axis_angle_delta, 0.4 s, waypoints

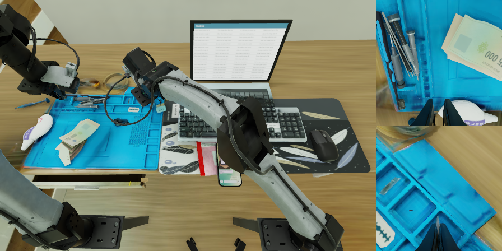R 447 175 46, 42 40 -82, 70 -72 1, 4. L 372 409 141, -1 0 -100, -100 4 1, 11. Camera 55 0 564, 45 2 -89, 1 -100 -1

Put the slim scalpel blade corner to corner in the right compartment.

right position: -0.3 -0.3 -0.3; rotation: -0.83 0.55 0.11 0.8; gripper: 0.0
left gripper: 1.1
